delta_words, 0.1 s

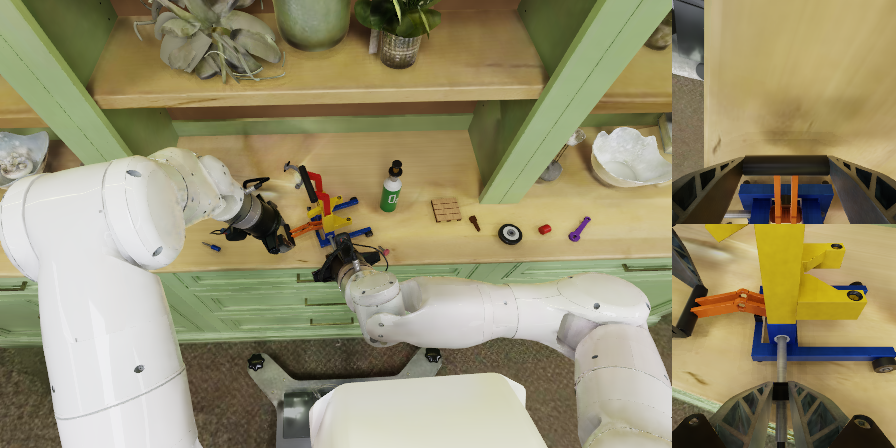R 3 776 362, -22 71 67, 94 -2 33, 14. L -116 774 417, 40 90 15, -34 0 94, 60. Camera 809, 0 87 50, 100 0 0

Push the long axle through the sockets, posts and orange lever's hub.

R left 3 away 9 tipaway 0 close 14 L right 0 tipaway 0 close 41
